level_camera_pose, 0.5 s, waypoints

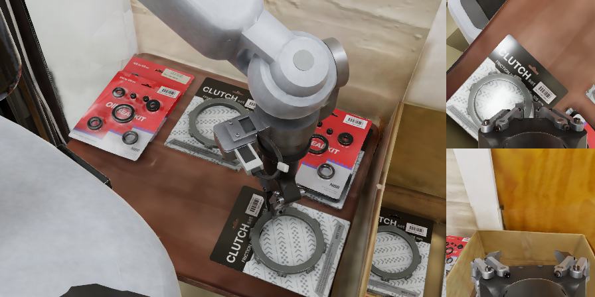R 422 408 222, 21 57 79, 97 0 -26, 90. L 79 716 419, 0 100 0, -38 0 92, 13. Camera 731, 0 80 60, 100 0 0
R606602306521557579597500474090 L520679355500600500462500592013

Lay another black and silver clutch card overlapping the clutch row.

L520665355500600500462500592000
